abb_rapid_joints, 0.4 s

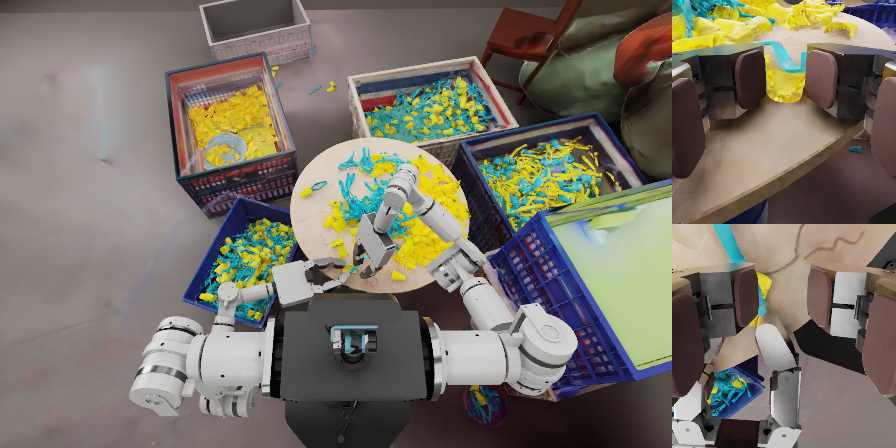R joints 156 -100 42 69 -122 114 128, 372 -57 60, -12 16 -98, -92 -40 4, 43. L joints -68 -96 97 -114 -71 69 83, 385 0 19, 31 -94 -16, -95 -32 0, 28. Camera -102 27 1354, 46 1 -89, 0 -100 -1
T_ROB_R: MoveAbsJ [156.3,-99.6,42.4,69.1,-122.5,114.0,127.5], vmax, fine, tool0;
T_ROB_R: g_MoveTo 43.1;
T_ROB_L: MoveAbsJ [-67.5,-96.2,96.9,-113.9,-70.7,68.8,82.5], vmax, fine, tool0;
T_ROB_L: g_MoveTo 27.9;

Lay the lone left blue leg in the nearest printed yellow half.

T_ROB_R: MoveAbsJ [152.3,-92.2,52.9,58.1,-115.3,108.2,103.5], vmax, fine, tool0;
T_ROB_R: g_MoveTo 42.2;
